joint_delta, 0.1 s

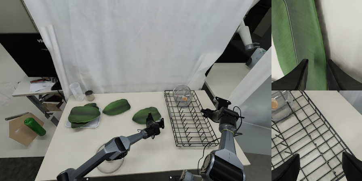R joints -36 79 -66 1 47 -2, 303 -498 274, 48 -29 -82, -53 -85 -1, 62. L joints -61 160 -141 44 61 9, 415 -147 22, 66 2 -75, -75 -5 -66, 26. Camera -98 -7 913, 70 -3 -72, -2 -100 3

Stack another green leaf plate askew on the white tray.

R500500500500500500501 L504519482500505507474
